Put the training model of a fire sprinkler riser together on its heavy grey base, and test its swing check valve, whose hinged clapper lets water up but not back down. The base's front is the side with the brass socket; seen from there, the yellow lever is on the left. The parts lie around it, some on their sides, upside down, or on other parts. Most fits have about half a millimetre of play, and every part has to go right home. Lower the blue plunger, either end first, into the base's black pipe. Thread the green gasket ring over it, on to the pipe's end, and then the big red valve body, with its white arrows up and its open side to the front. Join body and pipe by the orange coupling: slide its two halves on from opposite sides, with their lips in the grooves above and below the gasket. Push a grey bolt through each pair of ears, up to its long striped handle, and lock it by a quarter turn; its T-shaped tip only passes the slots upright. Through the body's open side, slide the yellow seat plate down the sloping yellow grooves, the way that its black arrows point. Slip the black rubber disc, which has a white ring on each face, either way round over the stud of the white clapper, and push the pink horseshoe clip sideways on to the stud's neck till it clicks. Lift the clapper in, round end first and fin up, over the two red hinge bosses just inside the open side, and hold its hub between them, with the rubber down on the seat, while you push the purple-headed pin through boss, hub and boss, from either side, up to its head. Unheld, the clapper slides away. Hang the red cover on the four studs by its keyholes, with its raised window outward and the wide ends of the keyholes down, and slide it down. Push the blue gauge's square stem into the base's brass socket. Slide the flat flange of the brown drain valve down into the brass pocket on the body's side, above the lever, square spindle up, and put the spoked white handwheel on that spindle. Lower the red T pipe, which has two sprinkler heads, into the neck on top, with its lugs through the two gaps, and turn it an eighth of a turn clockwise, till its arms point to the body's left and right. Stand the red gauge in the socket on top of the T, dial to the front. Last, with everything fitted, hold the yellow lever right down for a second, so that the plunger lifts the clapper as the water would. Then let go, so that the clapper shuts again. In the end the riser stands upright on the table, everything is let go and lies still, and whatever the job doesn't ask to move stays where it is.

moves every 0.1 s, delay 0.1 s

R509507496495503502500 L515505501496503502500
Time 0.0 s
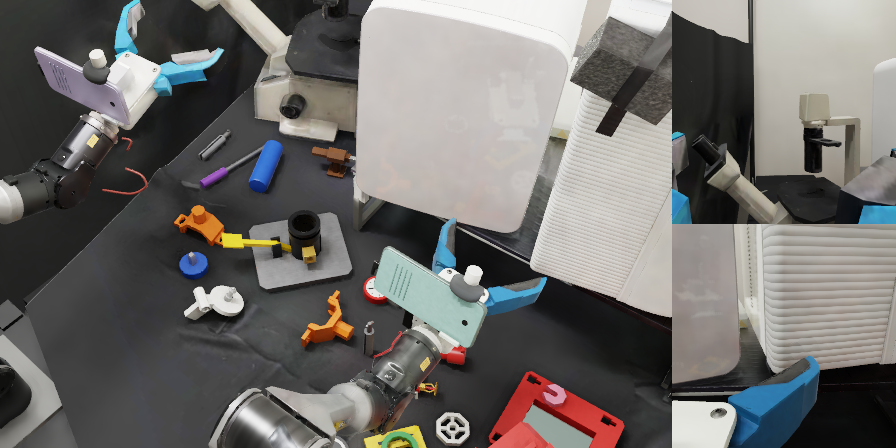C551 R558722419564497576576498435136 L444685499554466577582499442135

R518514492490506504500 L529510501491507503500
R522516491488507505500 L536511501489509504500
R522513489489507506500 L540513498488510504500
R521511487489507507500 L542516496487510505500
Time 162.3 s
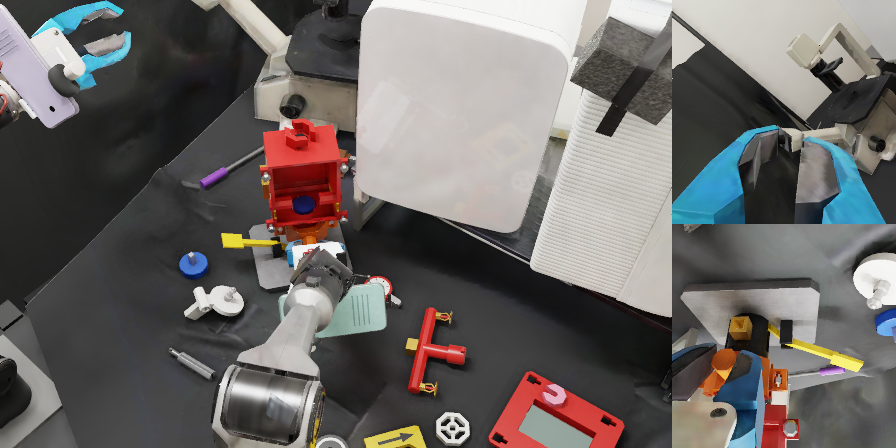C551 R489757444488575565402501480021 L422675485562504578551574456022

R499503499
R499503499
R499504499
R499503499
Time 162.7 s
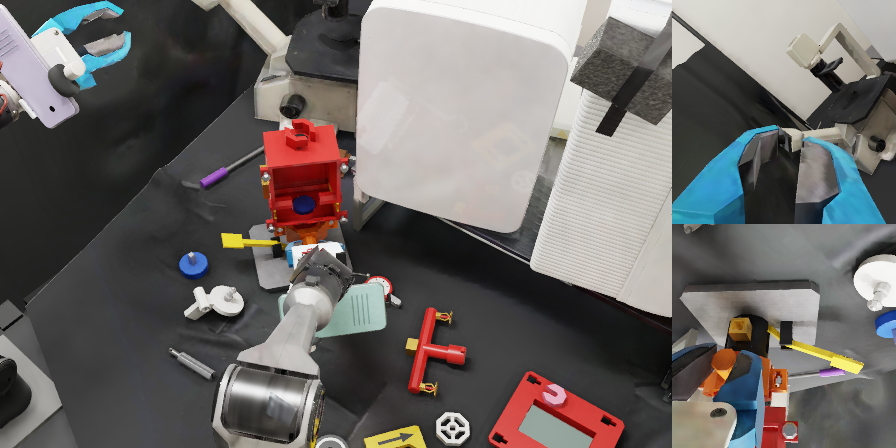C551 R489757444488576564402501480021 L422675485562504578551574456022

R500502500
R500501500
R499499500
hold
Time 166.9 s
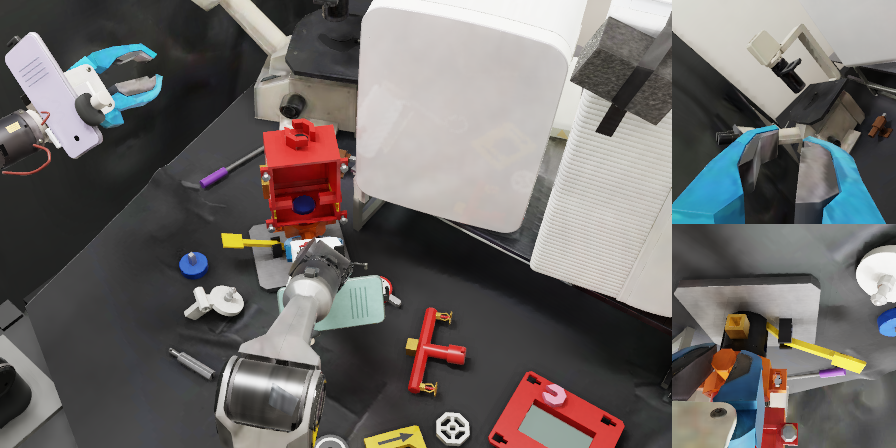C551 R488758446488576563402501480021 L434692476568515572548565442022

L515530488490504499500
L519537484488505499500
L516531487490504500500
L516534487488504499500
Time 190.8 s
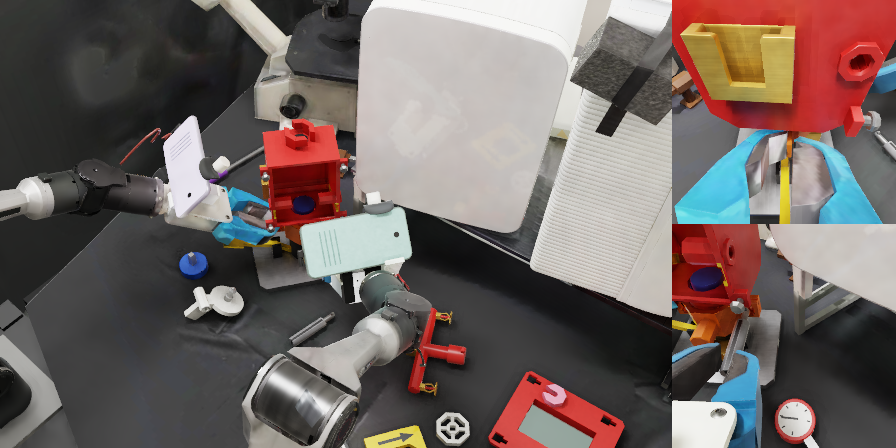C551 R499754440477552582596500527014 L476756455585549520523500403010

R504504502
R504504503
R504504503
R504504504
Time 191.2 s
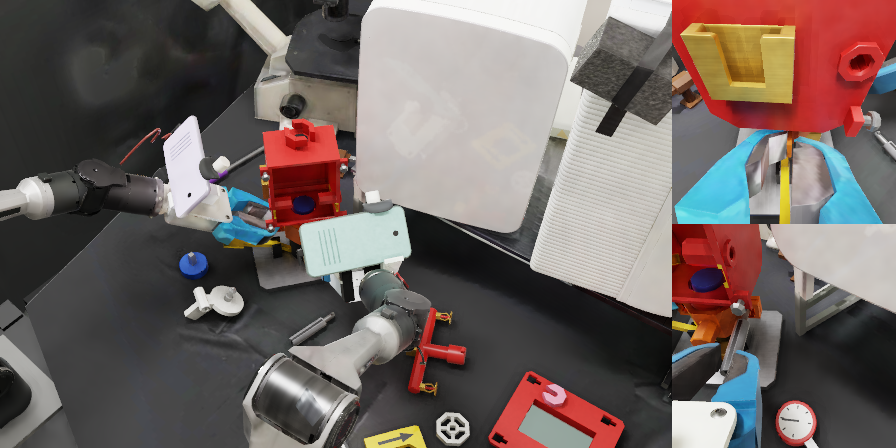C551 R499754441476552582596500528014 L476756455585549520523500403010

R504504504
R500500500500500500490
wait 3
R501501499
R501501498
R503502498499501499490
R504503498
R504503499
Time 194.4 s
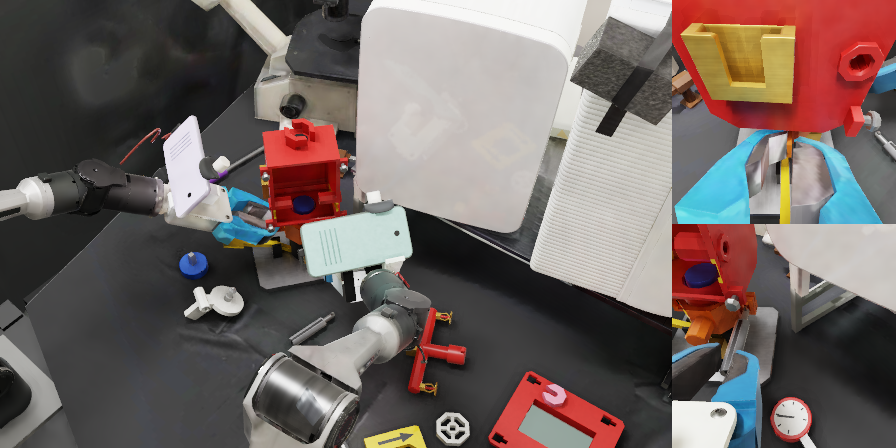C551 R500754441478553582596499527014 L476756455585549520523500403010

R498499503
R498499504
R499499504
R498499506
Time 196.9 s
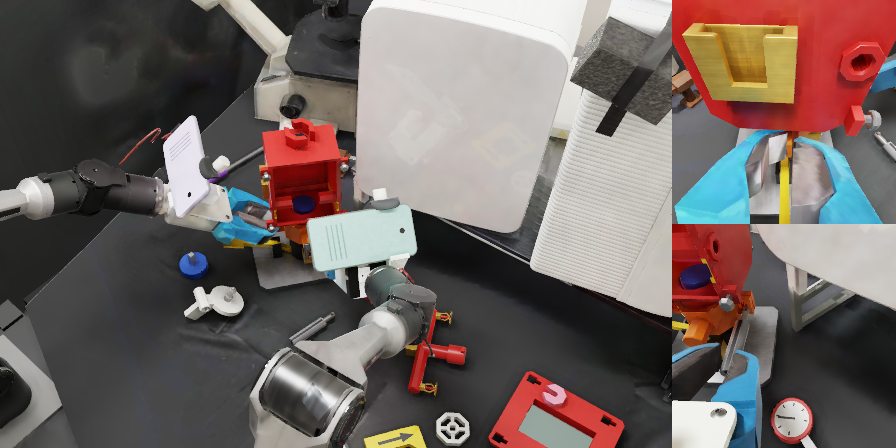C551 R501755441476554581596503527014 L476756455585549520524499403010

R496497502503499492490
R497496502502499494490
R497495503502499497490
R497495503501499501490
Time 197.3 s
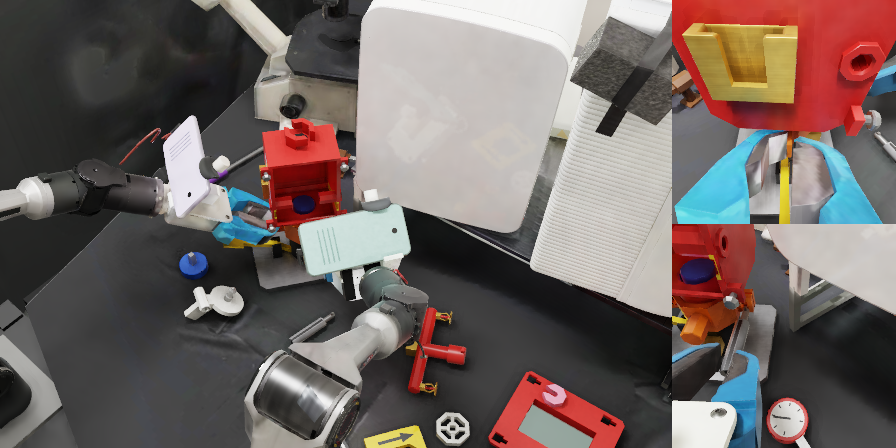C551 R501756441479555581596497528014 L476756455585549520523499403010

R498495504500499504490
R498495504500499506490
R498495504499499508490
R498494505500499506490
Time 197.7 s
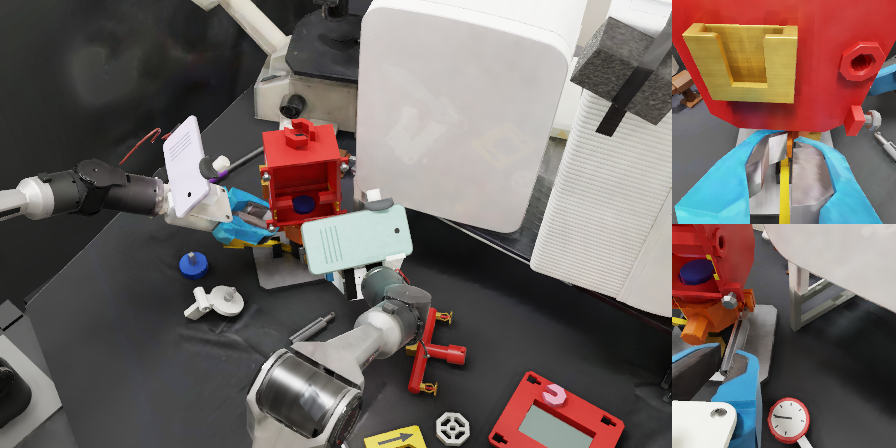C551 R501756441477555581596500528014 L476756455585549520523499403010

R498494505500500504490
R500500500500500500490
hold
hold
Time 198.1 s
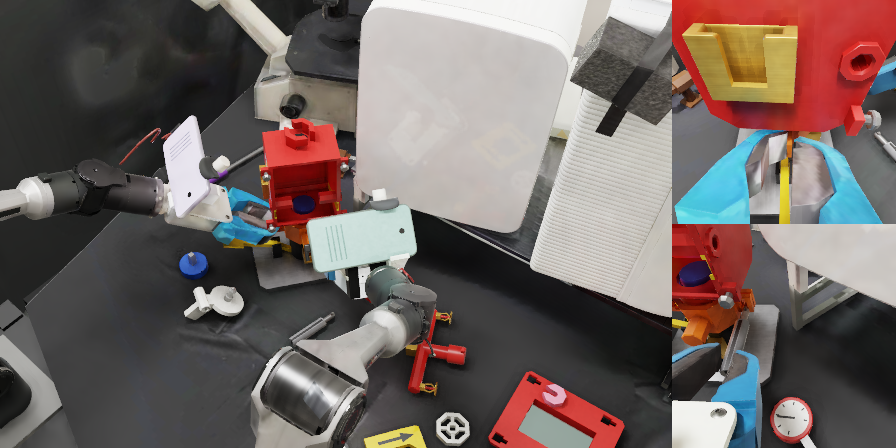C551 R501756441475555580596503528014 L476756455585549520523499403010

hold
R500499499
R501500497
R500497496501500499490
R499494496502499497490
R499493498502499497490
R501494500502500498490
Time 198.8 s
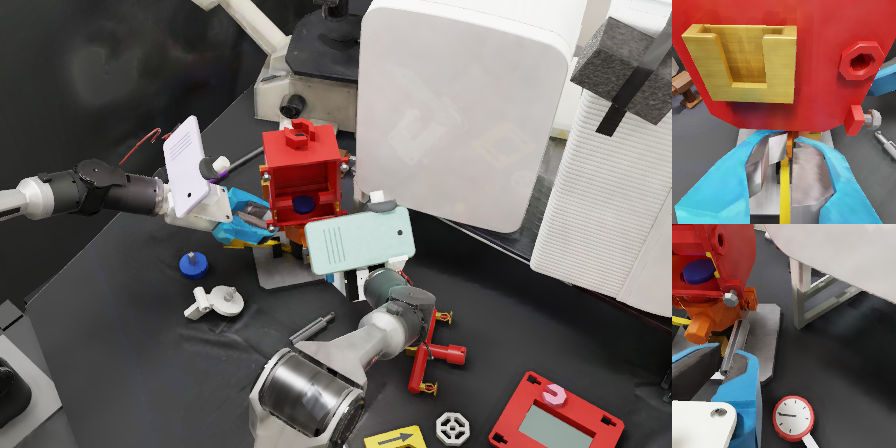C551 R500755441476554580596501528014 L476756455585549520523500403010

R501496500
R501497499
R500498499
R500498499
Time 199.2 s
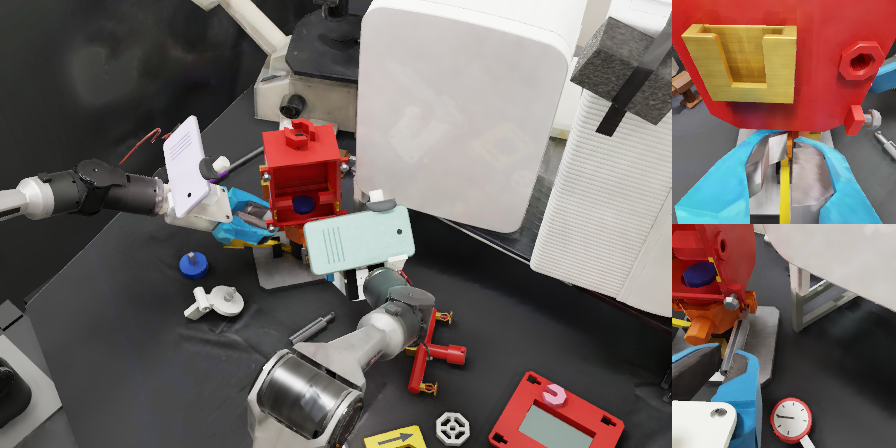C551 R500755441476554581596501528014 L476756455585549520523500403010

R500498499
hold
hold
hold
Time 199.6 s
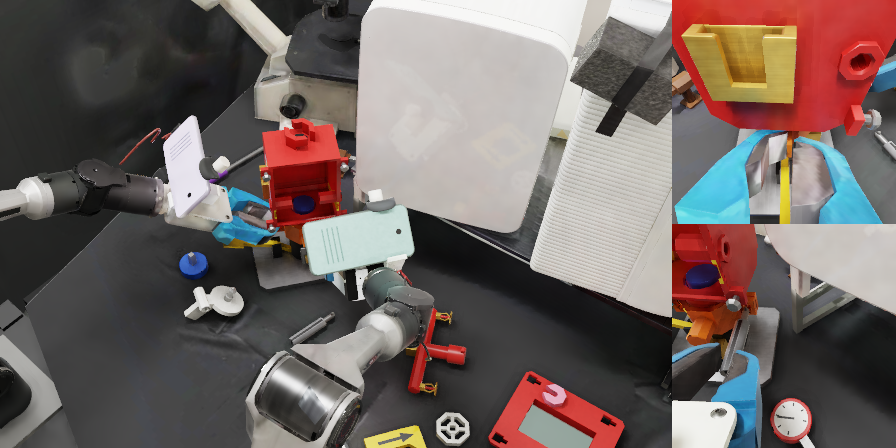C551 R500754441476553581596500528014 L476756455585549520523500403010

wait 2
R500500501
R500500502
R500500502
R499500503
R500500503
R500500504
R500500504
R500499505
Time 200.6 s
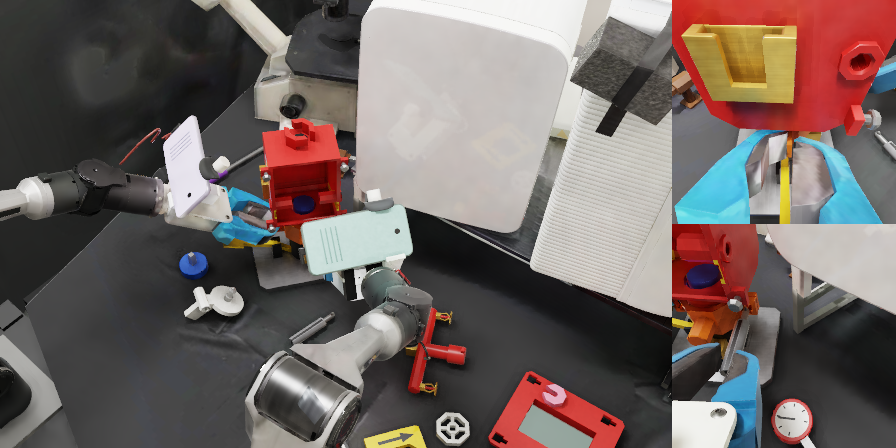C551 R500754441476554581596500528014 L476756455585549520523500403010

R500499506
R501499506
R501501506
R500501507
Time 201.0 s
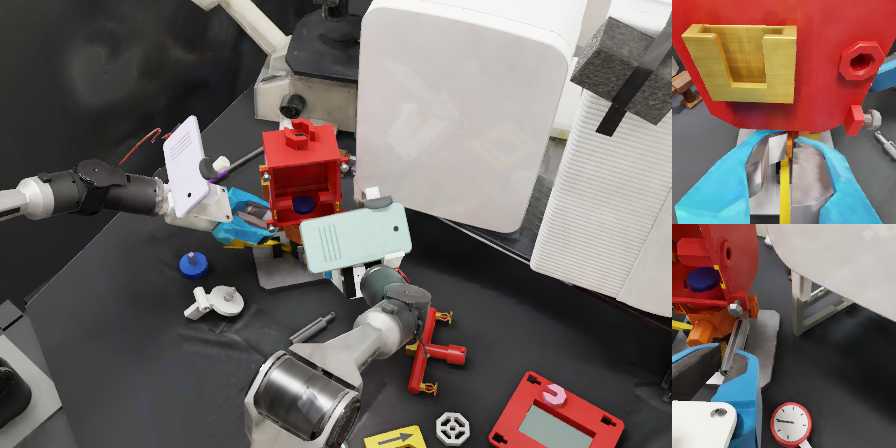C551 R500754442477553581596499528014 L476756455585549520523500403010

R499501508
R498501510
R498500510
R498500510
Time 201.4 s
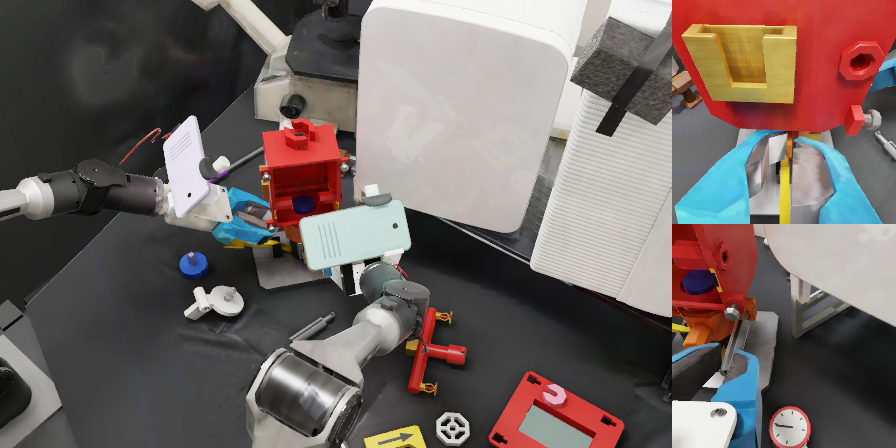C551 R500754443477554581596499528014 L476756455585549520523500403010

R498500510
R498500510
R498500509
R498500508
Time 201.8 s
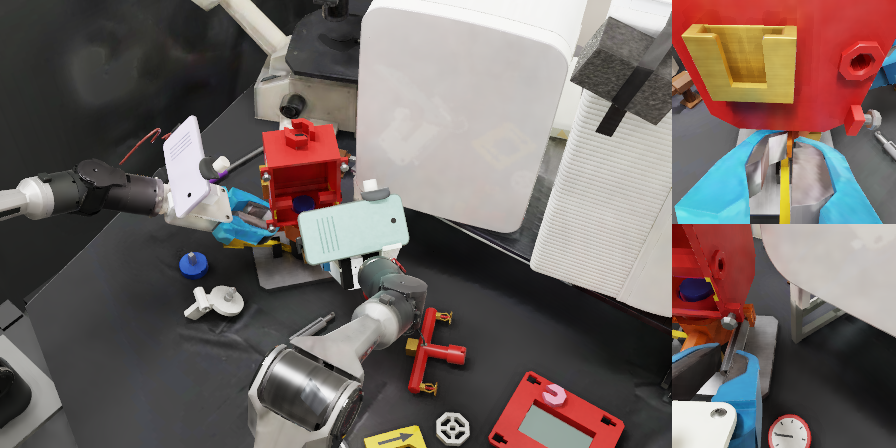C551 R499754446477554581596499528014 L476756455585549520523500403010

R499500506
R499500504
R500500503
R500500503
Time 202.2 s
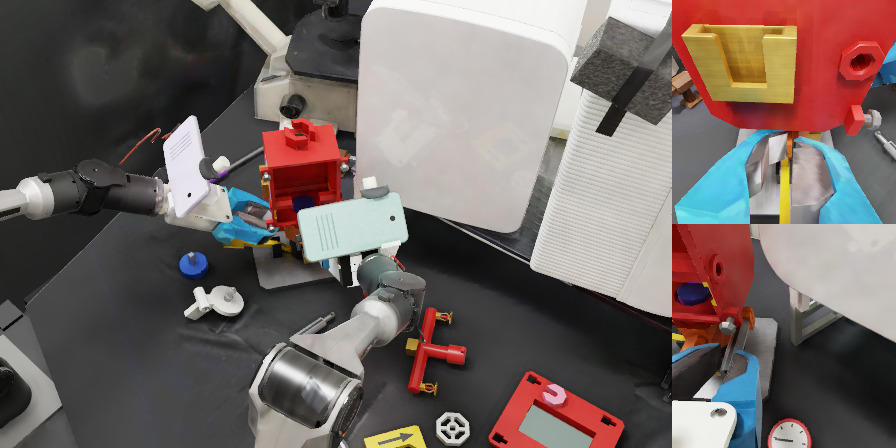C551 R499754447477554581596499528014 L476756455585549520523500403010

R500500503
R500500500
hold
hold
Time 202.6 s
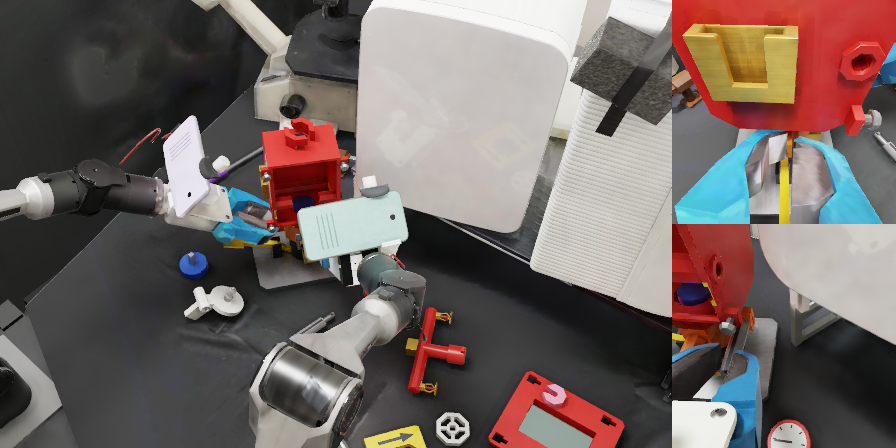C551 R499754447477554581596499528014 L476756455585549520524499403010

hold
R500500500498500507490
R500500500496500513490
R498500501495499519490
R499500501495499521490
R499499501495499521490
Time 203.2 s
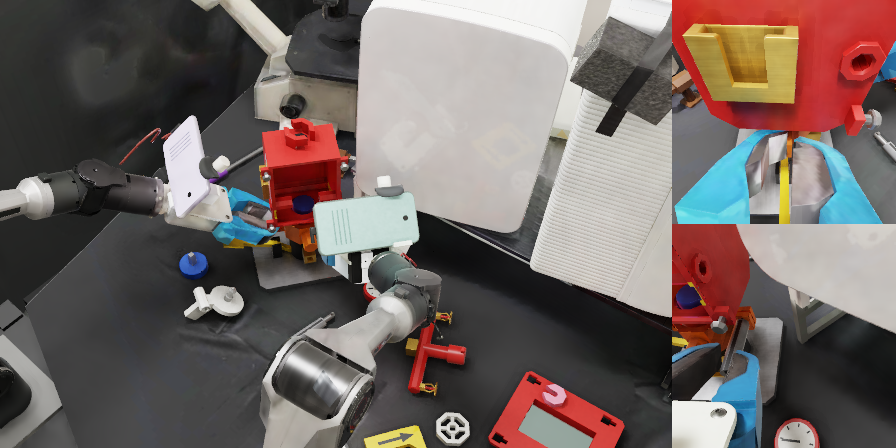C551 R499754447467552579594517528014 L476756455585549520524499403010

R499499501494500521490
R500499500494500521490
R501499500494500521490
R500499501494500521490
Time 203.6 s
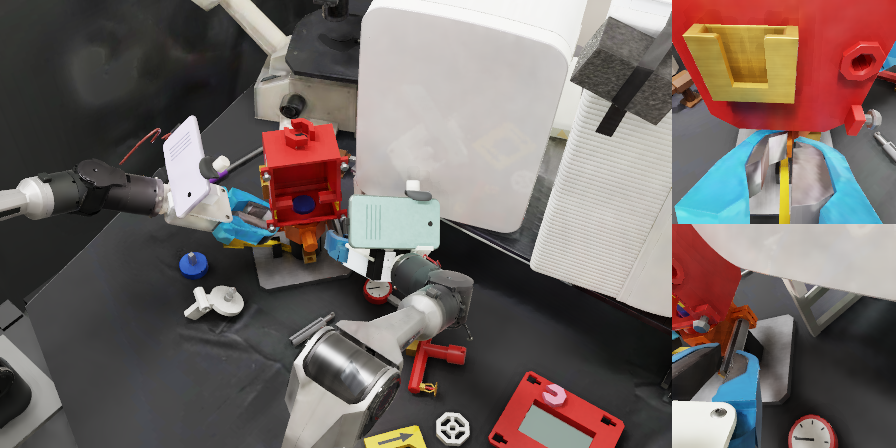C551 R499754447455547576588540527014 L476756455585549520524499403010

R499499501494500521490
R500499501496500515490
R500499500498501508490
R500499501500501504490
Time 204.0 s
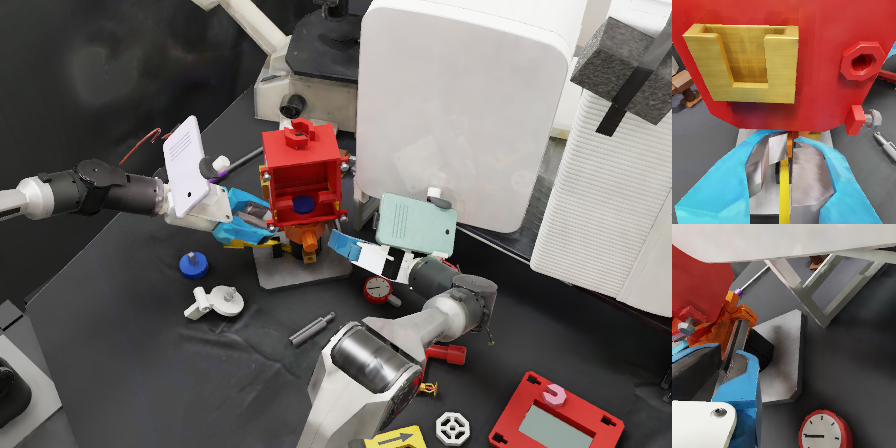C551 R500754447448543574580554525014 L476756455585549520523499403010

hold
R499498501500501502514
R499498501500501502510
R499499500500501502506
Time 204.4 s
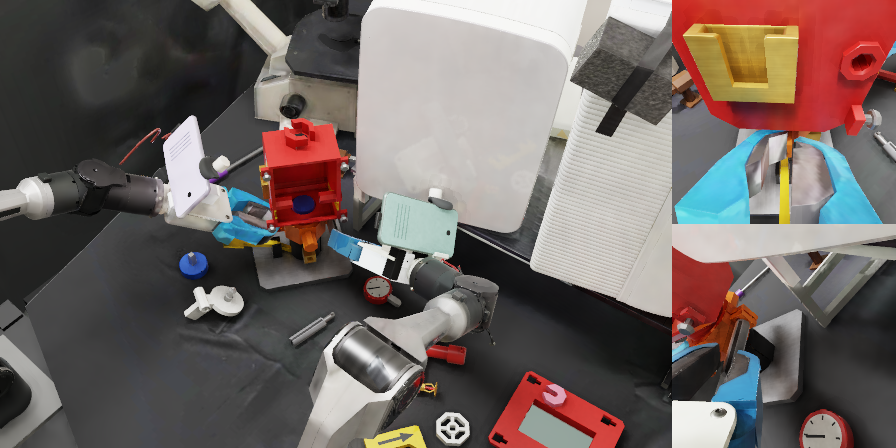C551 R500754447448542574580555525020 L476756455585549520523499403010

R499501499
R498503498
R498503497
R498504498502500493500
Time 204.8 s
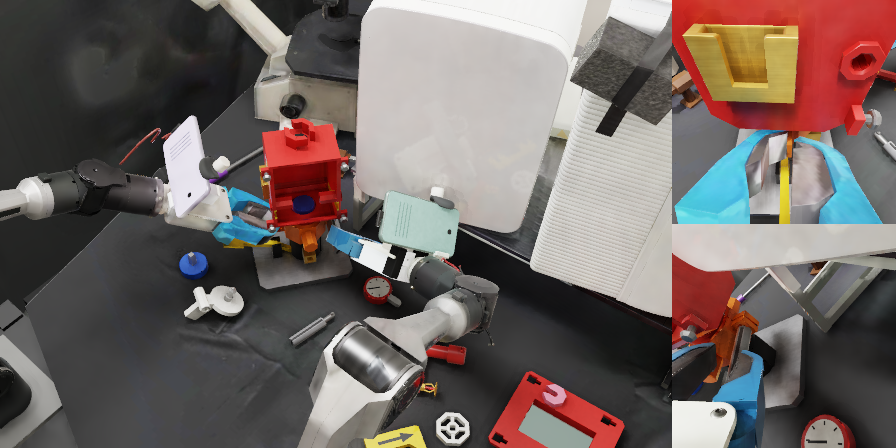C551 R500753448448541575579556524023 L476756455585549520523500403010

R498504498505500487500
R499503500508500481500
R500499503510500478500
R502498504510501477500
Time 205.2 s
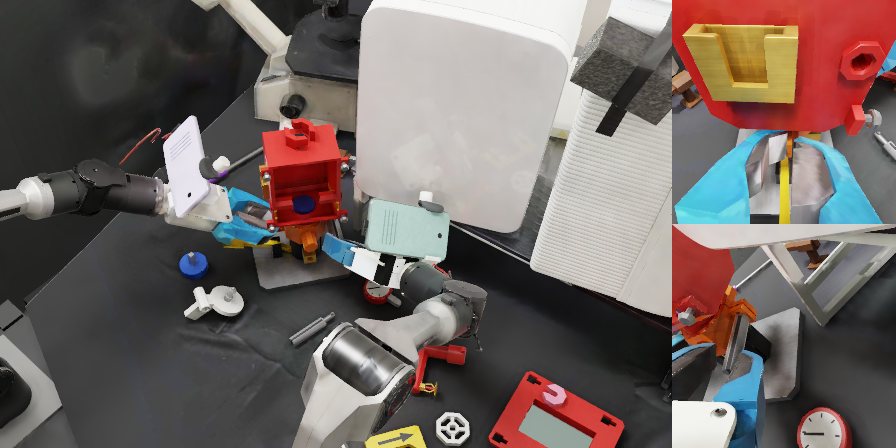C551 R498756446454545576586543527023 L476756455585549520523500403010

R503498504510502477500
R503499504510502477500
R504499504510502477500
R504499504510502476500
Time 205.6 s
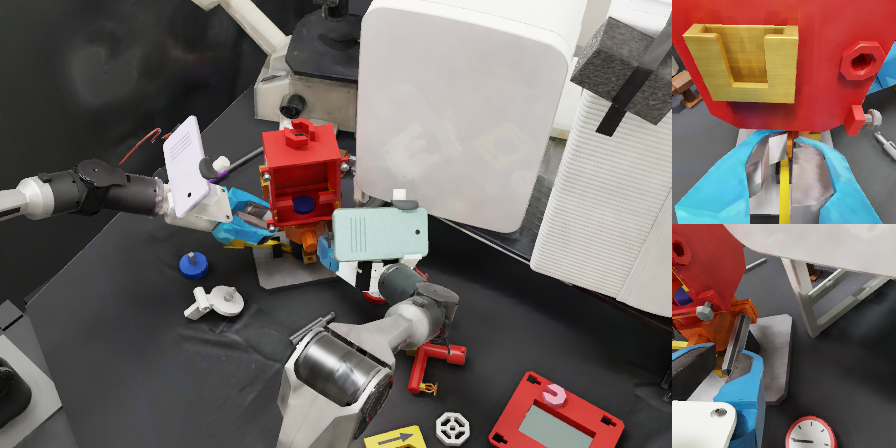C551 R497758447465548581594520528023 L476756455585549520523500403010

R505498504510502476500
R505497503508501483500
R505496502505501490500
R503495501502500495500
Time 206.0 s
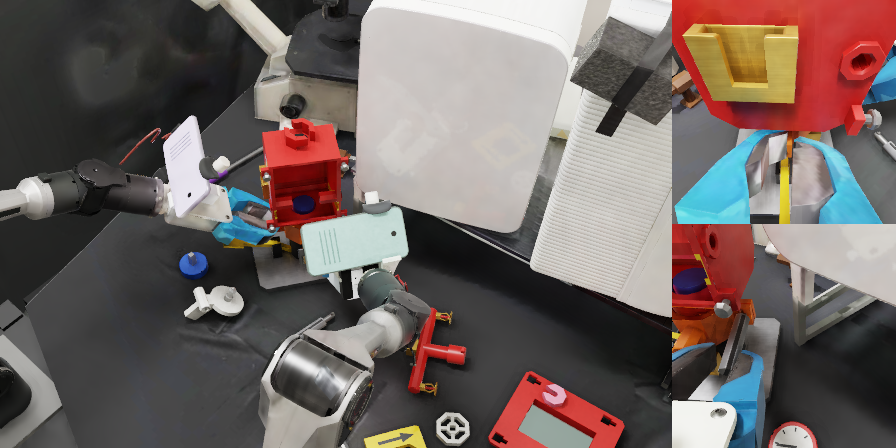C551 R498759447475547584596500528023 L476756455585549520523500403010

R503494501501500497500
R502494501501500497477
R502494501502500497477
R502495501501500497485
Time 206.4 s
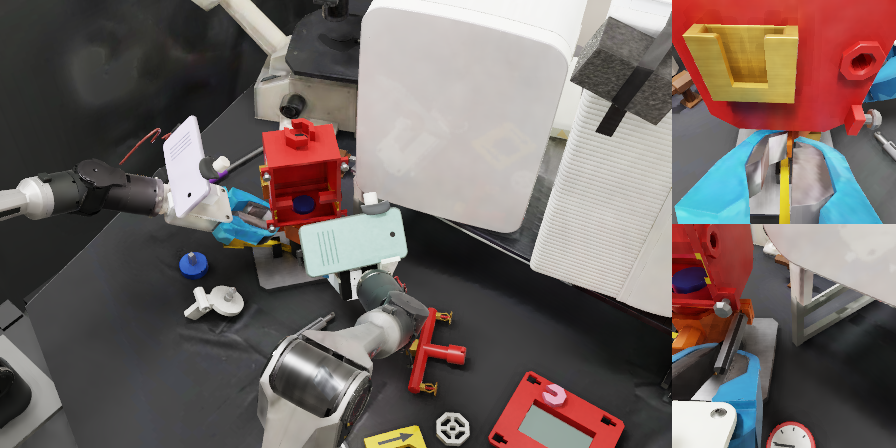C551 R498759447476548585596500528015 L476756455585549520523500403010

R502495501501500498486
R501495501501500499486
R500496500499499507490
R499496500497498514490
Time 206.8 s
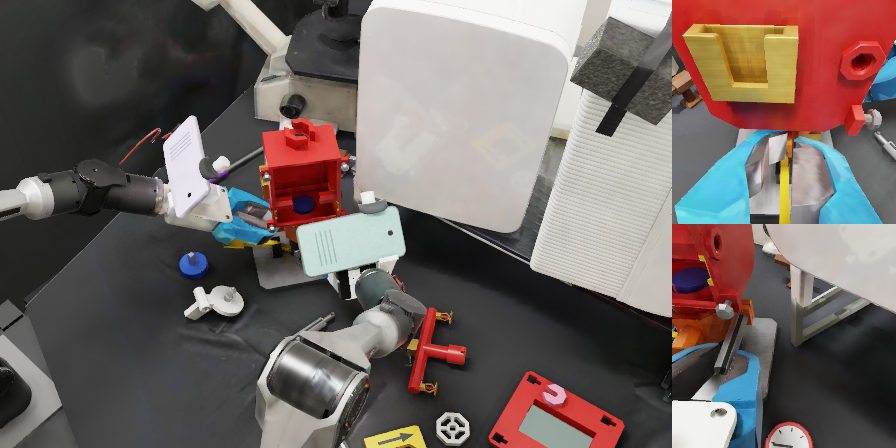C551 R498758447476548584596498528015 L476756455585549520523500403010

R499496500496497520490
R498497501495497522490
R498497500495498523490
R499496500495498524490
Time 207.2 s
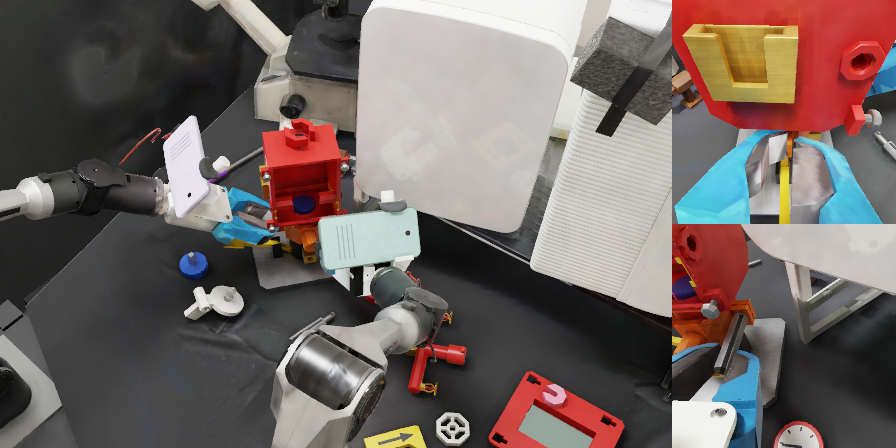C551 R498758447465546581594519530015 L476756455585549520523500403010

R499496501495498524490
R499496501494498524490
R499496501494498524490
R500496501494498524490
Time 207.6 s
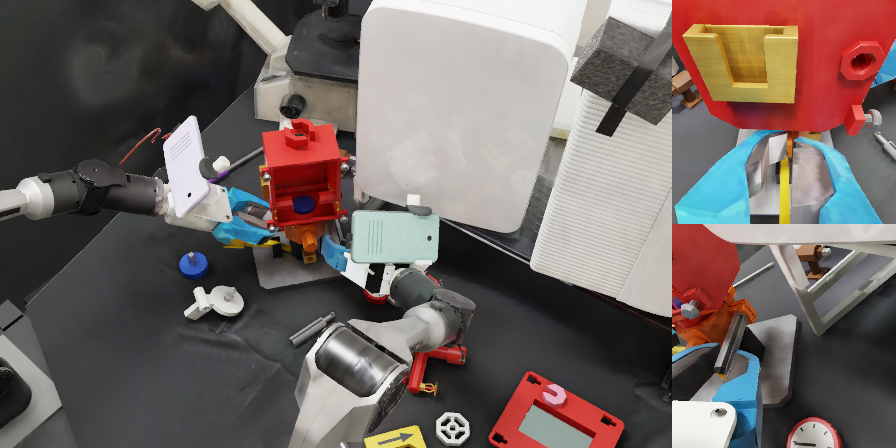C551 R498758447454541579587540530015 L476756455585549520523500403010

R500497501497499517490
R500497501498500510490
R500497501500500505490
R501498501500500505490
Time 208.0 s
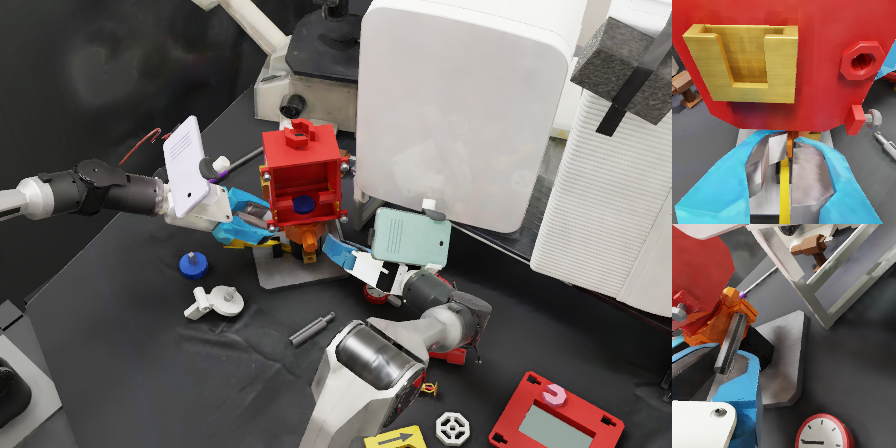C551 R497758447447537577580553529015 L476756455585549520523500403010

R501498501500500504490
R501497502500501504490
R501498501
R500498501
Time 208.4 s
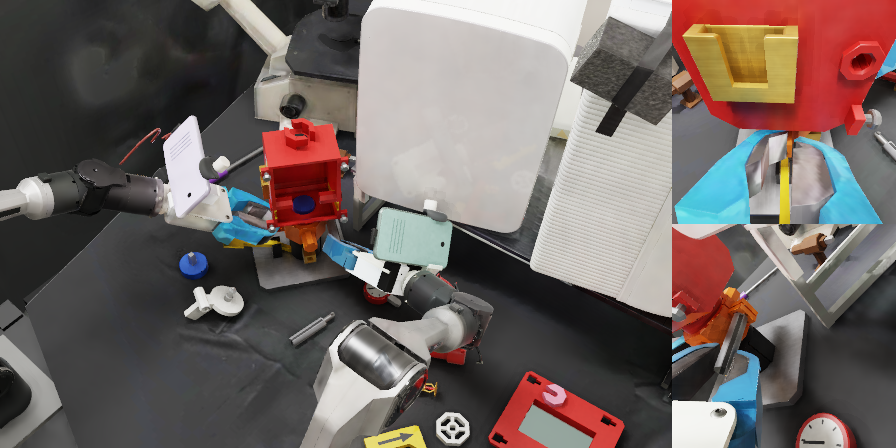C551 R497758447447536576579555529015 L476756455585549520523500403010

R501498501
R501498501
R501498501
R501498501
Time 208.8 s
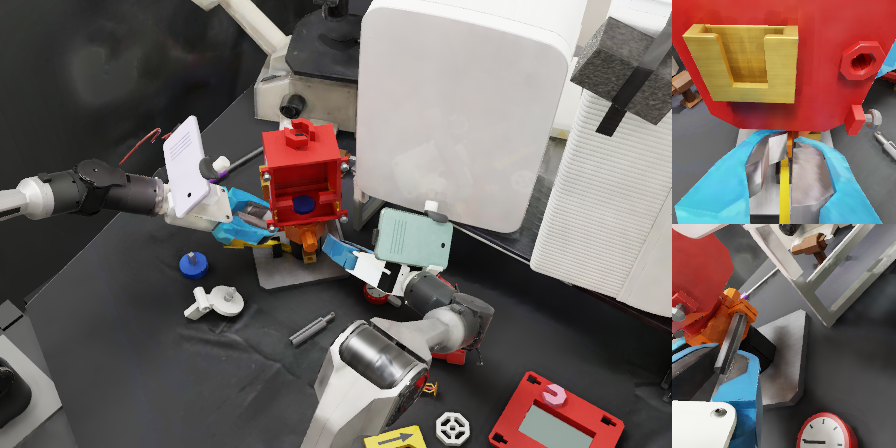C551 R497758447446536577578556529015 L476756455585549520523500403010

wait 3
R500499501500500500514
R500499501500500500509
R500499501500500500505
R498504497
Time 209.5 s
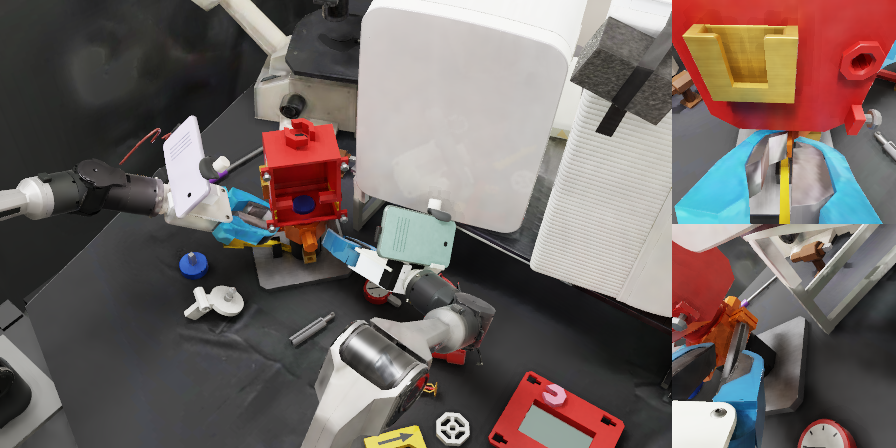C551 R498756449447534578577557528024 L476756455585549520523500403010

R497506496
R497506496
R497506497501499492500
R498505497503500485500
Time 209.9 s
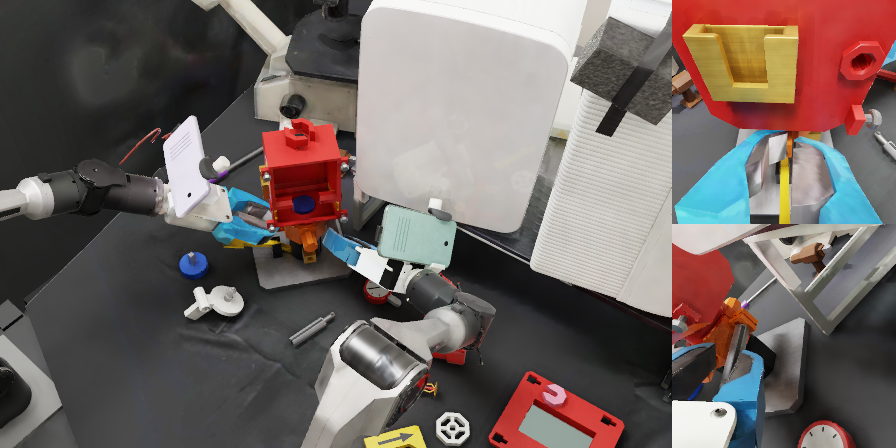C551 R498756448447534578578556528024 L476756455585549520523500403010

R499505498505501479500
R500505500505502477500
R501506501505502477500
R502505502505503477500
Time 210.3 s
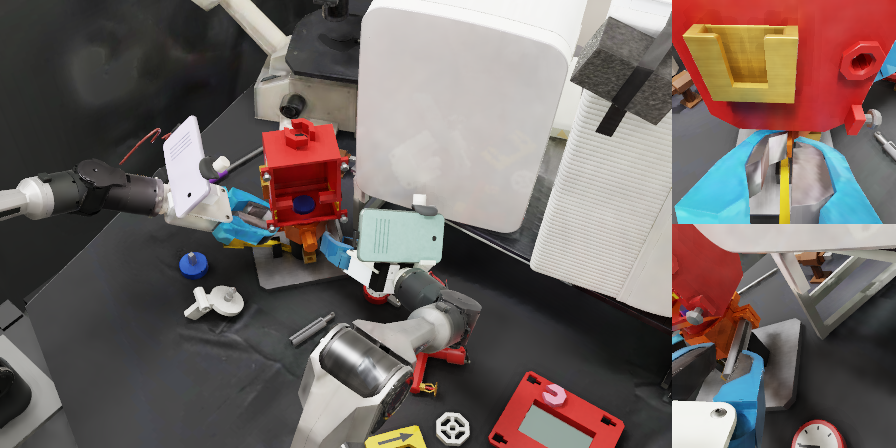C551 R498756447456541580588536530024 L476756455585549520523500403010

R503505502506504478500
R503504502506504478500
R504504502506504477500
R505504502505503477500
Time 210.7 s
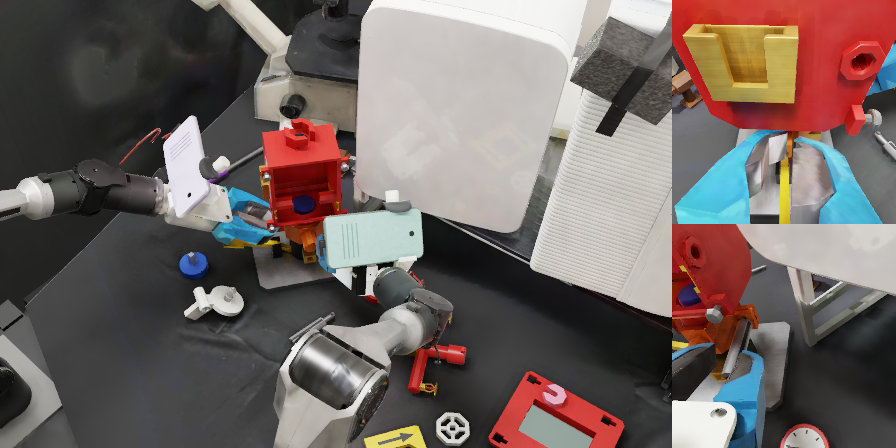C551 R497756447467545583594515530024 L476756455585549520523500403010

R505503502503503484500
R504503501501502491500
R504503500500502496500
R503504499
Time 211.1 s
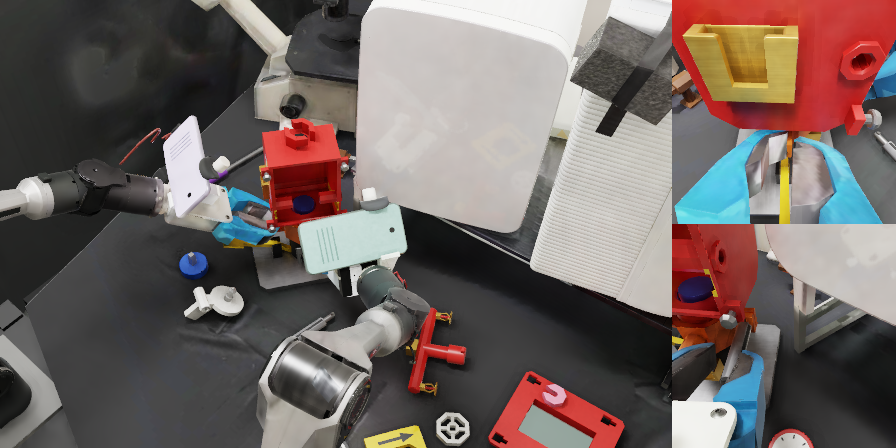C551 R498756448475546585596499529024 L476756455585549520523500403010

R503504499500501498476
R503504499500501498476
R502503499499501499486
R502503499499501499486
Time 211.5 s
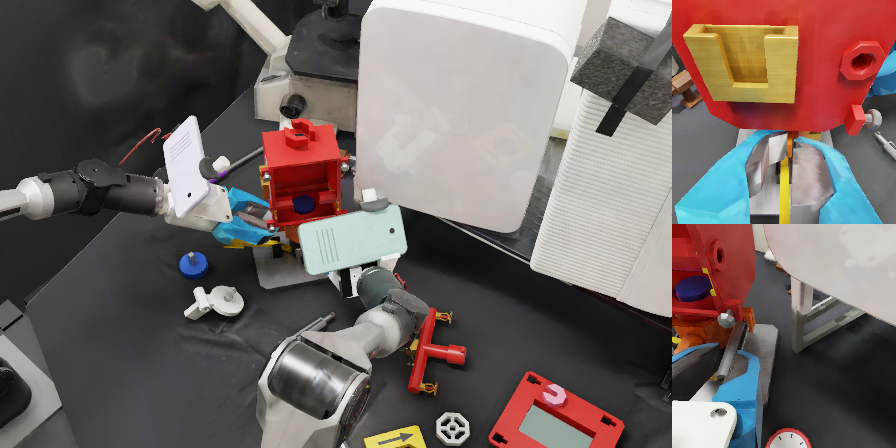C551 R498757448476546585596498529015 L476756455585549520523500403010

R502503499499501499486
R502503499497500506490
R501502499495499514490
R499501499494498519490
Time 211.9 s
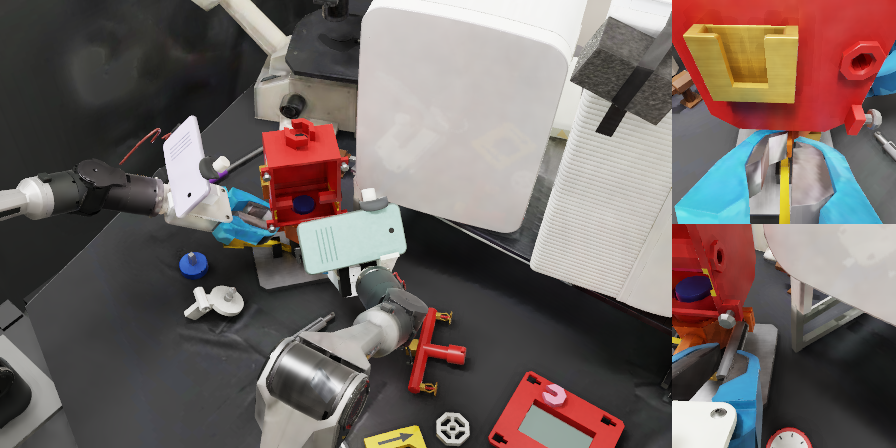C551 R498756448474547585596502528015 L476756455585549520523500403010

R499502499494497522490
R499501499494497523490
R498501499494497523490
R498501499494497523490
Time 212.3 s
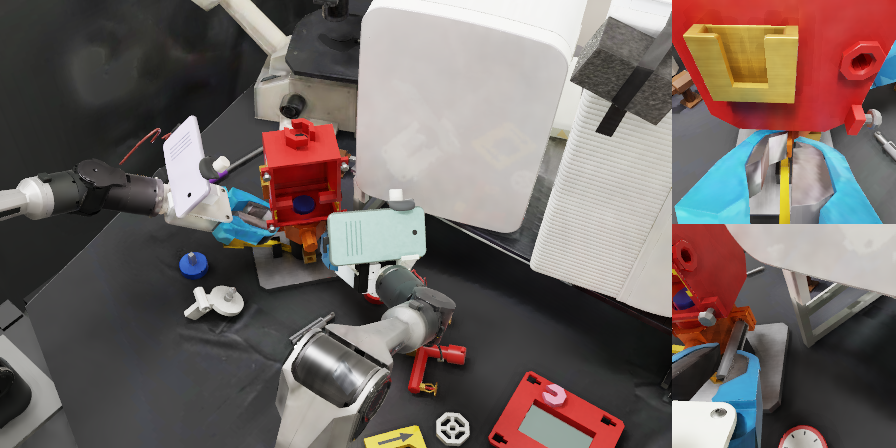C551 R498756448463544582593523529015 L476756455585549520523500403010

R498501498494497523490
R498501499493497523490
R498500499493496523490
R498501499495497516490
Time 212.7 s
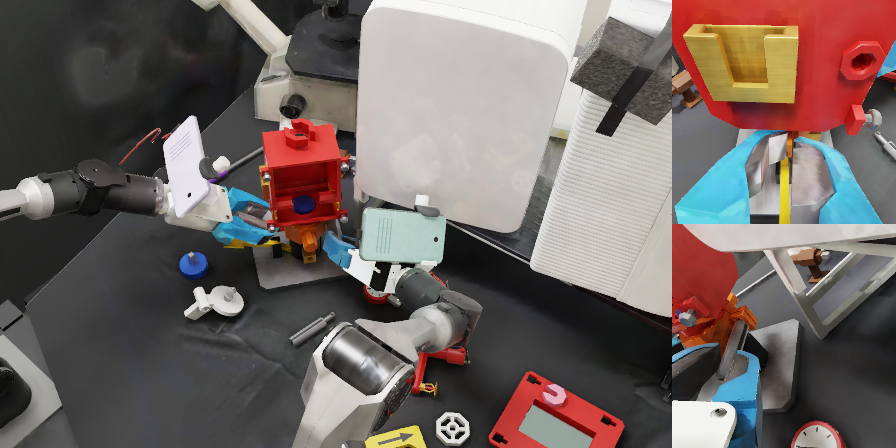C551 R498756448451537579582549529015 L476756455585549520523500403010

R498501498497498509490
R498501499499499504490
R498501499
R498501499
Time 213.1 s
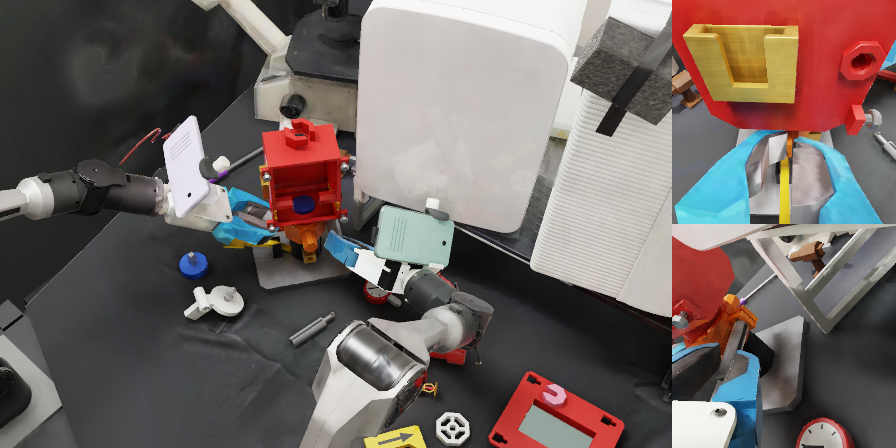C551 R498756448448535578579554528015 L476756455585549520523500403010

R498502499
R498501499
R498501499
R498501499
R498501499
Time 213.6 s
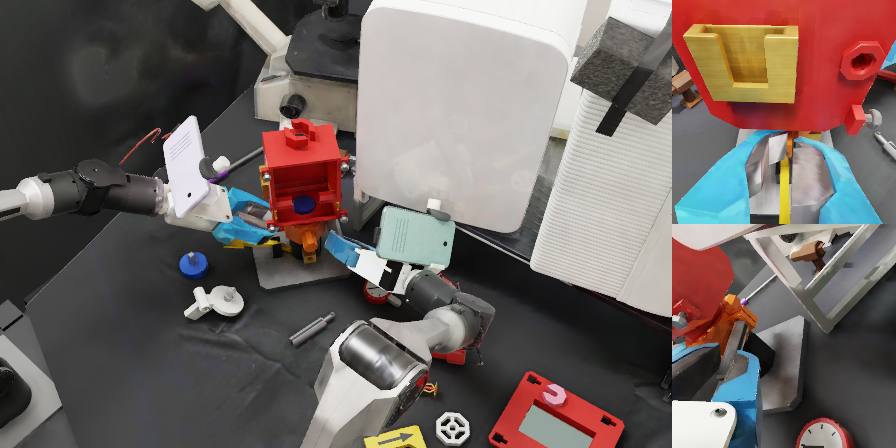C551 R498756448447534578578556528015 L476756455585549520523500403010

R498501499
R498501499
R498501499
hold
L500500500500500500514
L500500500500500500513
L500500500500500500509
hold
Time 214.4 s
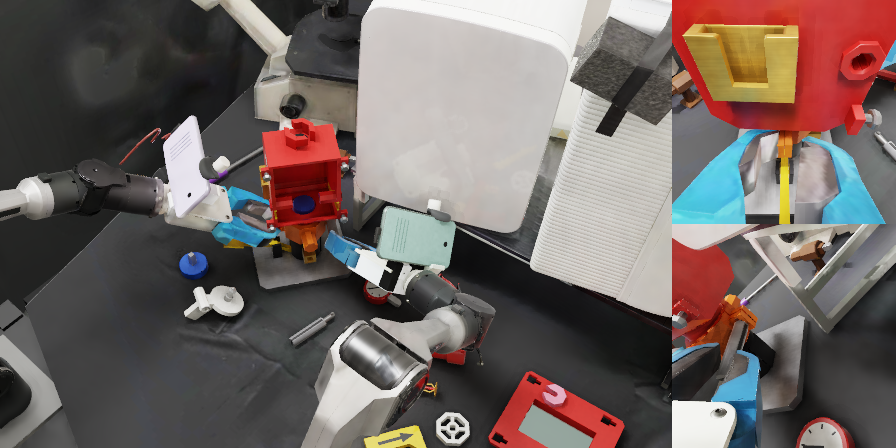C551 R498756448447534578578556528015 L476756455585549520523500403021

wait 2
L498498500
L495497499
L493496498
L495496497
L498497496
